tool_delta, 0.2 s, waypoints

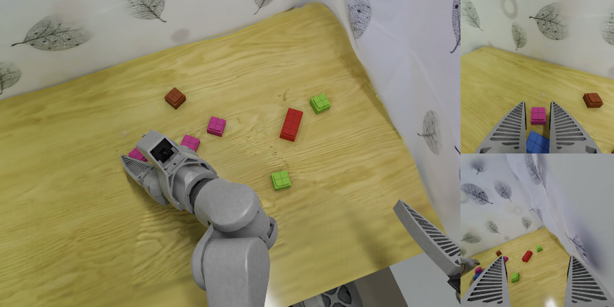R 299 611 154, -29 39 87, 93 32 16, 119. L -177 772 303, -58 62 53, 67 -1 74, 47. Camera 831, 0 93 36, 100 0 0

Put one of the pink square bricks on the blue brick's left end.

R500500500500500500499 L491500518500500500499
